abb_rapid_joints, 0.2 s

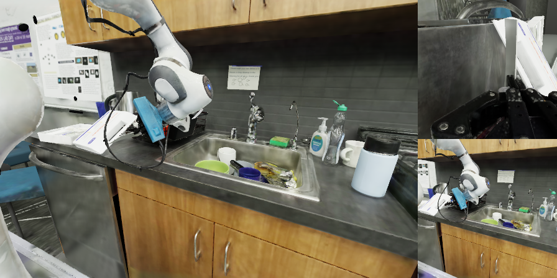R joints 47 11 -60 -137 73 102 -53, 470 110 104, 7 86 -50, 8 49 87, 3. Camera -49 -367 280, 90 32 -29, 34 -94 2
MoveAbsJ [46.8,10.7,-59.9,-137.4,72.7,102.2,-52.9], vmax, fine, tool0;
g_MoveTo 3.3;

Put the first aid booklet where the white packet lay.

MoveAbsJ [45.4,17.1,-56.8,-135.2,77.4,100.2,-54.8], vmax, fine, tool0;
g_MoveTo 0.0;
